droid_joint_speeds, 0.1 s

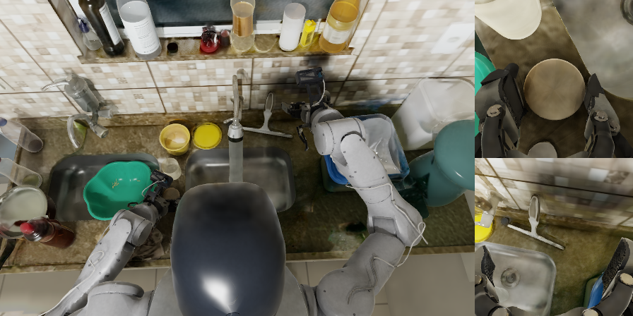R joints -17 -42 54 -109 -36 31 81, 556 -235 451, 80 15 -58, 17 -99 -1, 121. L joints 97 -46 -80 -131 52 6 -56, 371 204 150, 60 -31 -74, -46 -89 -1, 64. Camera 31 -20 1247, 40 -2 -92, -4 -100 0

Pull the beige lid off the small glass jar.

[0.00, 0.00, 0.00, 0.00, 0.00, 0.00, 0.00, 0.00, 0.01, 0.00, 0.00, 0.01, 0.00, -0.01, 0.01, 0.59]
